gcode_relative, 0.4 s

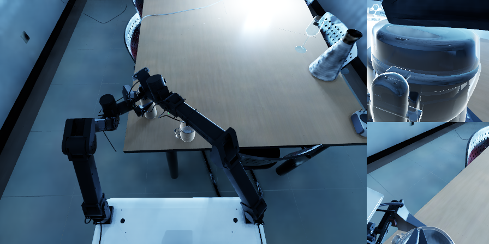R 506 164 228, 69 61 -39, 66 -75 1, 0. L 509 156 144, 52 -85 -2, -85 -52 6, 83. Camera -84 -24 891, 52 0 -86, 0 -100 0

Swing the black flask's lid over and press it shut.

T2 G91 G1 X-0.2 Y-0.7 Z-0.1 A-0.3 B-0.2 C-0.1 S85.0
